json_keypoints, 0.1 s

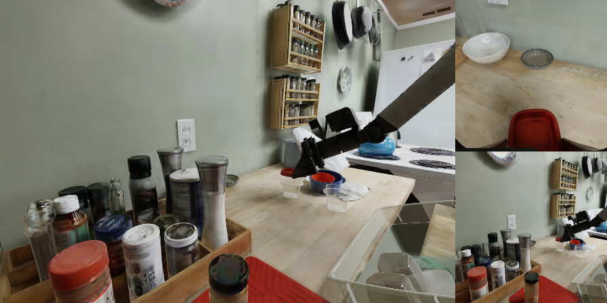R 463 97 82, 82 38 -43, 41 -91 0, 67. Camera 130 688 289, 74 -64 -20, -66 -75 -1
{"arm": {"points": [364.3, 52.0, 133.8, 444.9, 136.5, 82.5, 480.9, 57.6, 82.3]}}

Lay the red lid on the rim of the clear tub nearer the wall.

{"arm": {"points": [361.1, 49.0, 122.4, 441.2, 131.3, 69.2, 475.4, 58.6, 68.9]}}
